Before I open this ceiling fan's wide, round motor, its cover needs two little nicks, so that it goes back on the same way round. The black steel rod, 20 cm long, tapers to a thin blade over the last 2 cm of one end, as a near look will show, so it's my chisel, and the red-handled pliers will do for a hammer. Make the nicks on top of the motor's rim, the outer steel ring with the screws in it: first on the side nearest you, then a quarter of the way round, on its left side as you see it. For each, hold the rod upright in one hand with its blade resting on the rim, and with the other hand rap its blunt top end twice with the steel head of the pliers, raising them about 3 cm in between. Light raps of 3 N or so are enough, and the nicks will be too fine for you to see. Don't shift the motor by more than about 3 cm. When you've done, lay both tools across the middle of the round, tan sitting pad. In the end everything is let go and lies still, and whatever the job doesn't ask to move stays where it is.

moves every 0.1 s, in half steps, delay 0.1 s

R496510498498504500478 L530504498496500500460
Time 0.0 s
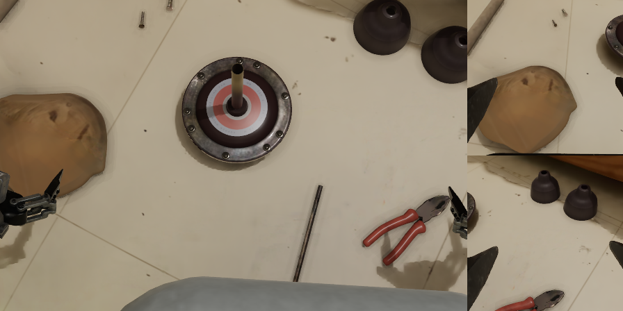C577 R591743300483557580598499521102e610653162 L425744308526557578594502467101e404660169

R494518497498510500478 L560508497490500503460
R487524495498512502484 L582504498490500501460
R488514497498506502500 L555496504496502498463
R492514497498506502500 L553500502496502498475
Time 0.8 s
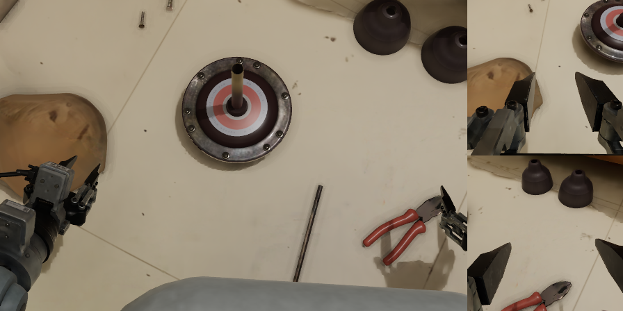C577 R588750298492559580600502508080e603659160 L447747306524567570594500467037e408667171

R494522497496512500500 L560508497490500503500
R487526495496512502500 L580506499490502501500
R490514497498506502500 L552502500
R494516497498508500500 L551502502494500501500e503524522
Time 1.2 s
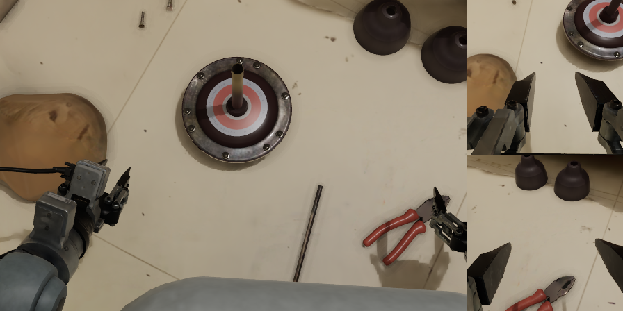C577 R587753298497561579600502502080e599662160 L457750305523572566594500467037e411672173

R494522497496512500500 L560510497490500503500e509534529
R487528493496514502500 L582508496488502501500
R492516497498508502500 L552502500494500499500
R492518497498510502500 L553502502494500499500
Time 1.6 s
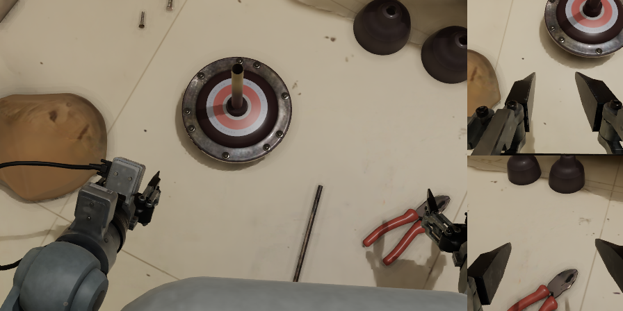C577 R585758297503562578600503494080e593666159 L469752304522577560594499467037e411679181

R494524497496514500500 L558512495488500503500e416518605
R487530493496514502500 L578514493488504503500
R492516497498508502500 L548510498495506505500
R494518497496510500500 L552512496492504501500e472520590
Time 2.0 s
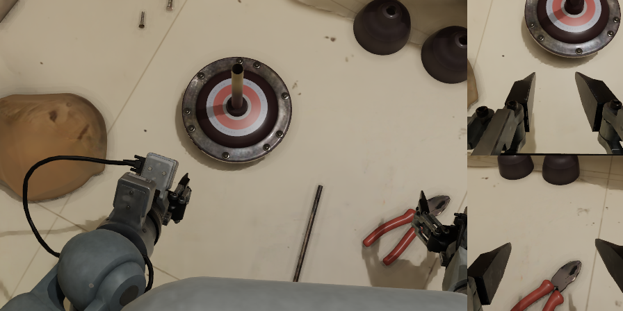C577 R584761296508564576599504486080e588670159 L479754303520581555595498469037e404683195

R494524497496514500500 L558518493486502504500e479528613
R485528496496516502500 L574516495487504506500
R491518495498510502500 L548508498494504503500
R492518497496510502500 L548512496492502503500
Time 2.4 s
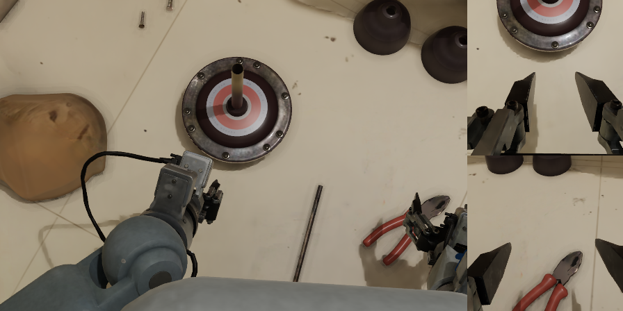C577 R583766295515566574597504477080e582674160 L490757302519586548595497468037e402688213

R493526495496514500500 L555522491486500504500e529530579
R487530495496518502500e478524515 L574522493484502504500e543536592
R489520495496512502500e501512512 L542514501492502503500
R490520497496510502500 L544516499492502503500
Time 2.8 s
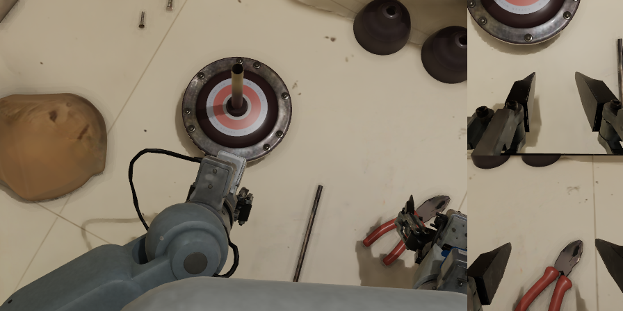C577 R582770294521568570594504467080e577677161 L501761299517590539595496468037e409694226

R491526495496516502500 L551526490485500506500e550524552
R487534493494520503500 L569528486480500504500e562526567
R490522497496512502500e506516517 L538516502492500503500
R494520497496514502500e515516522 L536522496490500503500
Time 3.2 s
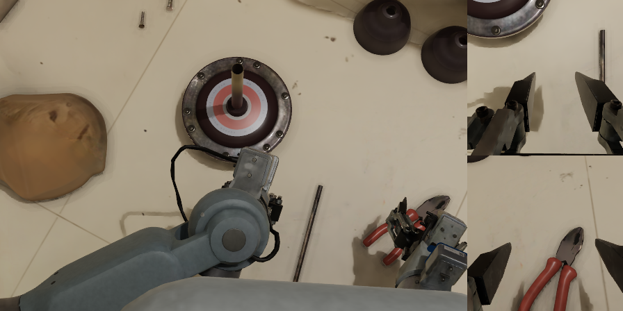C577 R580775292528570565590505457080e573681164 L511765297515594530595495469037e418698236

R495528495496518500500 L547536484481500506500e550512548
R483534494495522505500 L560538483478500505500e564512563
R487538491493526505500e479530531 L549544490481502508500
R491536493492528503500e493532539 L546550480477500509500
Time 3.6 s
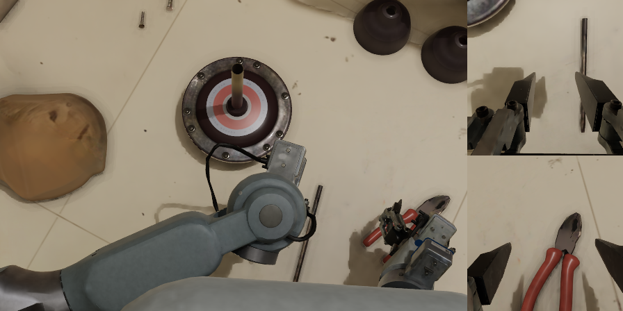C577 R579781291536573558583504444080e570685168 L521771293513598517595493469037e428700244

R490530497494522503500 L540546481479500507500e550498552
R487532495495522505500 L528548481477500507500e538492562
R493532493494524503500e490526537 L520550484479500509500
R497528494494524503500e509524541 L520546484481500506500
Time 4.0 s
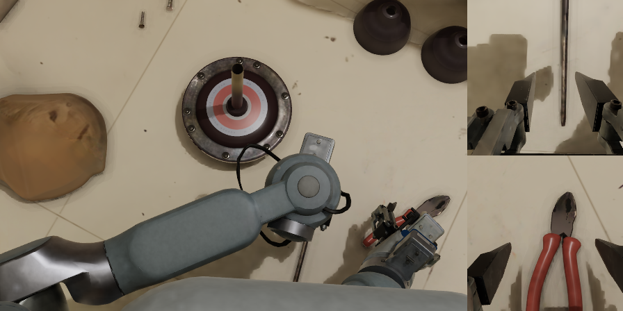C577 R578787289543577547571503430080e566690174 L529781288509600500595492470037e438701253

R496516502496510500500 L509530489488500503500e515488543
R496512500498508500500 L501524494490500503500e502482552
R499512494496512500500e519512524 L496524496493502505500
R498512496496512502500e530512531 L497526492491500505500
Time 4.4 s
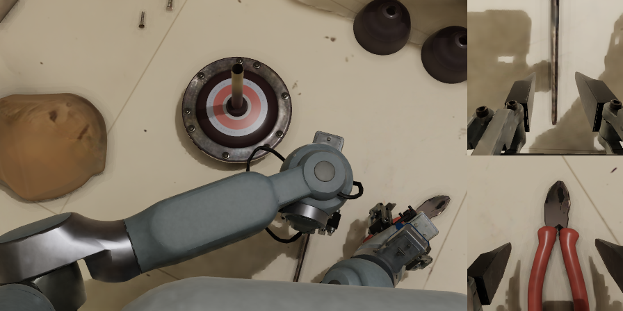C577 R577791288548578540563501423080e567693179 L531787285507599490595491471037e443699260

R501508506498506500500 L503522490492500503500e508486537
R498508500498506500500 L502516496494500503500e503480546
R498508498498506500500e525506521 L494514503496502504500
R498508498500506502500e533506524 L496516498494500503500
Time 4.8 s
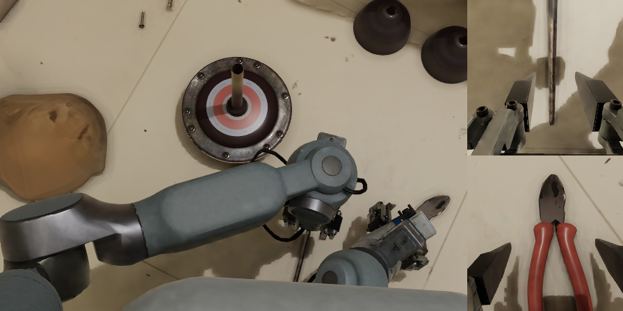C577 R577792287549579536558500419080e570695183 L532790282505599485596491472037e445697266

R500506504500504500500 L501514494e506482534
R498508498498506500500 L502514496494500501500e503478544
R498504498e512504515 L495508507
Re517502510 L495504507
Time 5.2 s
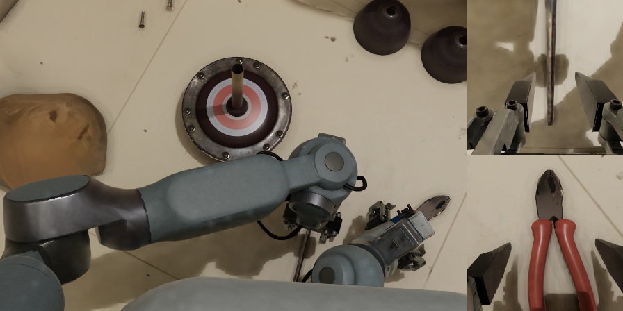C577 R577794287550580533554500416080e573696187 L532793281504598481596491472037e445694271

hold
hold
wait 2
R502506500 L502506498
R502510500 L502510496
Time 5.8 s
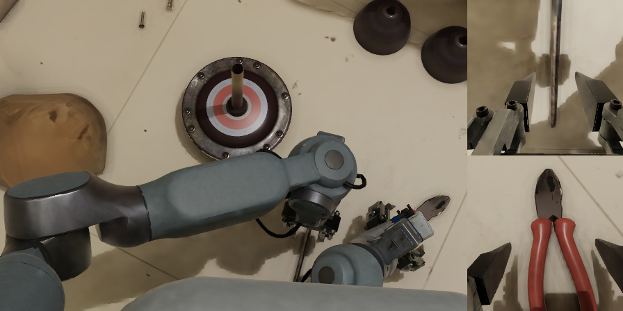C577 R577794287550580533555500416080e575696188 L532793281504598481596491472037e446694272

R502510500 L500510496e501484528
R500510500e526500515 L499512494e500478536
R500510500e530500517 L493516505
R502506502 L490514503
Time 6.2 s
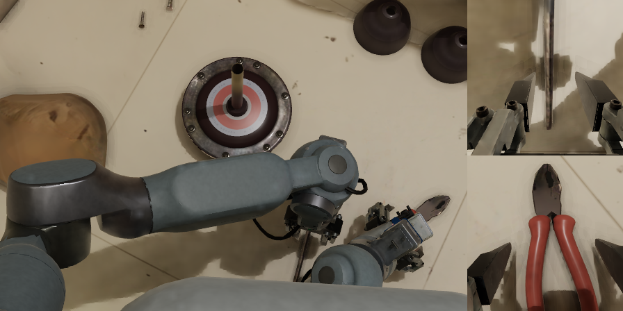C577 R577796287550580533554500416080e577697189 L533795280504598480596490472037e446691276

R500510500 L496512500e505486522
R500512498 L500514500e507482525
R500510498e515500510 L495510507
R498504498e520500512 L496508502
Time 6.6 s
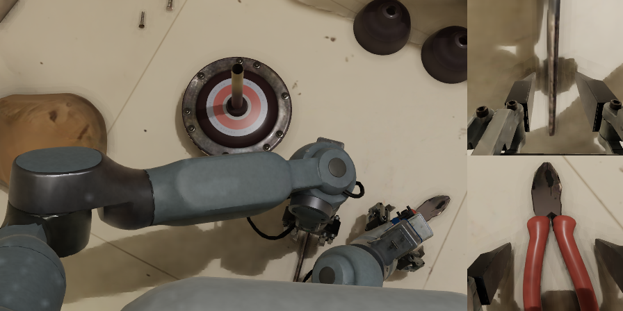C577 R578798287550580533555500416080e578697191 L532797280504598480596490472037e447689279

L500508500
L500500500
L500500500
hold
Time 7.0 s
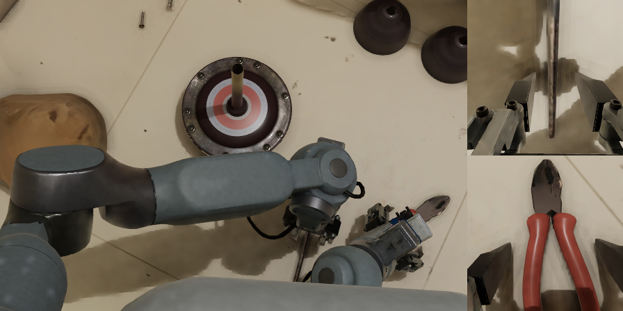C577 R578798287550580533555500416080e580697192 L533798280504598480595490472037e447689279

hold
R500500500500500500460 L498502500500500500463
R500500500500500500460 L498502500500500500463
R500500500500500500460 L498500500500500500474
R500500500500500500460 L500500500500500500492
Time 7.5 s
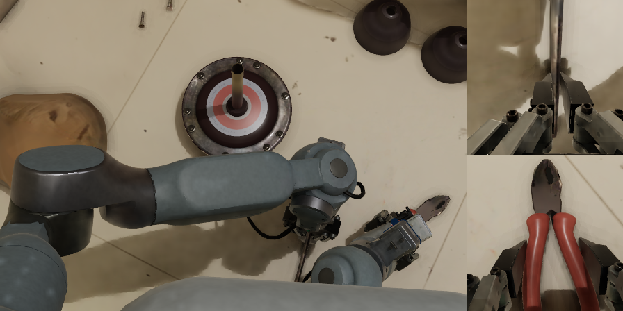C577 R578798287550580533555500416049e581697192 L533798280504598480596491472008e447689279

R500500500500500500460 L500500500500500500492
R500500500500500500460 L500500500500500500492
R500500500500500500460
hold
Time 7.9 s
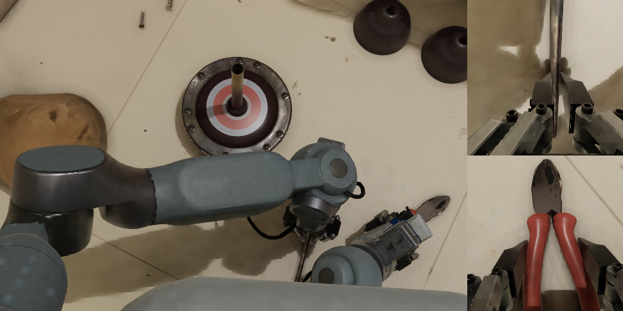C577 R578798287550580533555500416049e583695191 L533798280504598480596491472009e445689279

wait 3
R498470502500484500490 L498472502511506491492
R495438505498466500490 L497444506522512481492
R487418508500460500490 L496428504523516475492
R473416511500460502490 L500424504523518473492
R465416514500458502490 L491430511525518475492
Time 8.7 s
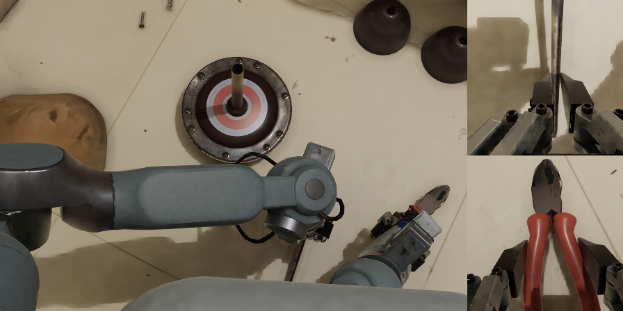C577 R576785287541581543574498433049e594689188 L530787283517599496591483461009e432685280

R464414516500458502490 L485434512525516475492e417460510
R456414517500460502490e553460492 L482440516523516475492e416454508
R452414520500460502490e546464497 L476442521523518477492
R454420522502464502490 L476450521522514479492
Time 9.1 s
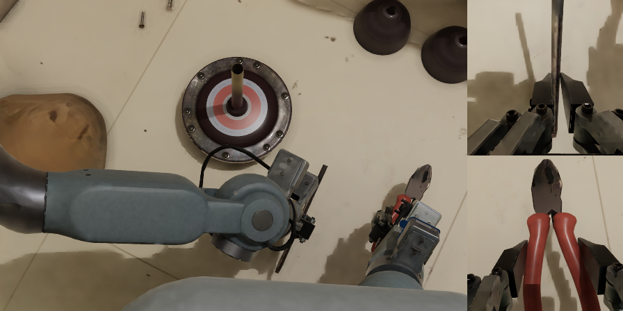C577 R568770290526582551590498457049e606681187 L526775288533594511582477447009e415678280

R458426521502466502490 L478458519520512480492
R461444515500474502490 L482470514514510484492
R462446519502474502490 L478472519514510486492
R456442521502470502490 L479468525518512482492
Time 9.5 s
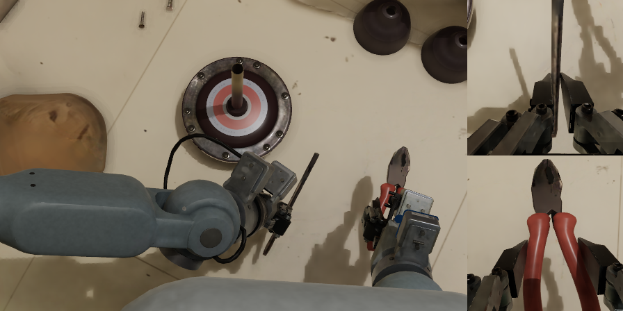C577 R561758292515582555597498477049e613676190 L522769292546587520574475438009e403671278

R460446521500474500490 L476476521516510486492
R456446521500474502490 L474480519514510486492
R452442524502472502490 L479474523518512482492
R458448523502476502490 L471482526516508486492e461476472
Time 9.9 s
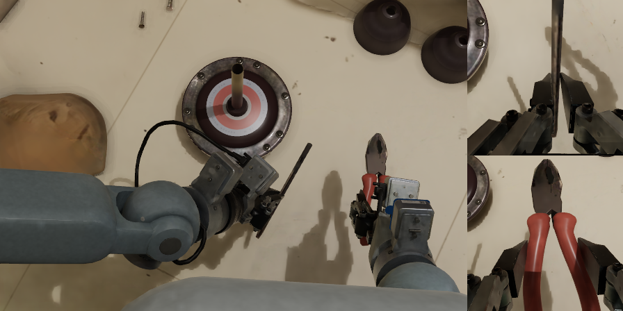C577 R552749295503583556600498497049e619674195 L517763298558577526566475429009e394664274

R454450522502474502490e528490553 L473486523514508486492e464480472
R448448522502468500490e536486568 L473484527518510482492
R456452523502474500490 L471490528514508486492
R453454526502474502490 L471496524515508488492
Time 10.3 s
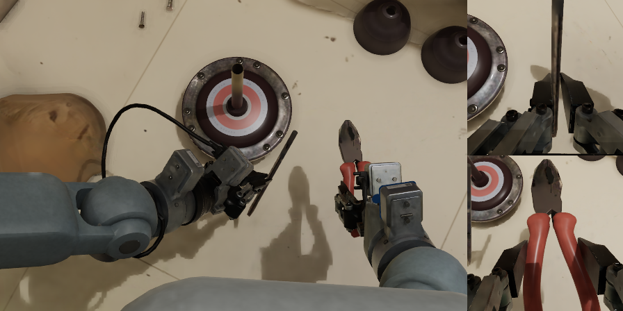C577 R545741298494583555599498514049e623672204 L513760302567568530559476423009e387660270

R446454524500468502490e520494568 L473488529520510484492
R456458523502476502490e522486570 L471496526515508488492
R455458527504474500490 L470502522515508488492
R442460523500466500490 L475494527520512482492
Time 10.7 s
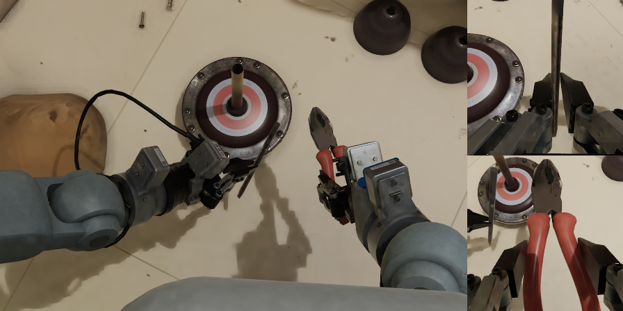C577 R536735301483584552595499532049e627671216 L509758307576556533551480416009e384657268

R456466523502474502490e525466592 L472504521515508488492
R461468529506474499490 L471510524515508488492
R446474522500466500490 L479500523520512482492
R462476523502476500490e513450593 L478508521515506490492
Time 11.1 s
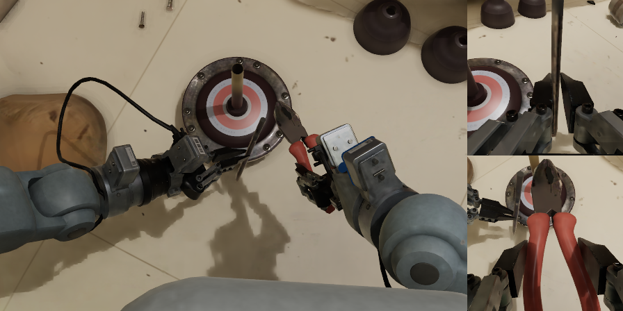C577 R525729304471584546586501551049e630665232 L505756312585542533542486410009e384658266

R475480529504480498490 L484510518513506490492e509524489
R466490516500476500490 L494502515514510484492e512532486
R462486521502476500490 L486508520515506488492
R478490519504484500490e498462555 L486508516509502493492
